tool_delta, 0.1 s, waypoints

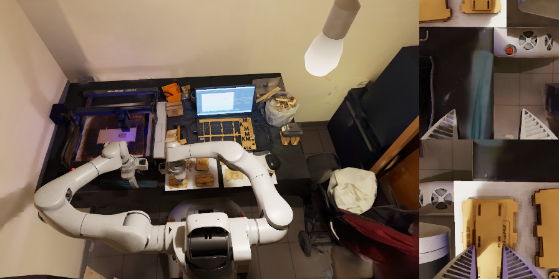R -161 1377 558, 0 100 0, -6 0 100, 31. L -389 1288 529, 1 100 0, 7 0 -100, 76. Camera 1399, 0 86 52, 100 0 0

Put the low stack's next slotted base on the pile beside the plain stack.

R500500500500500500497 L500500500500500500499
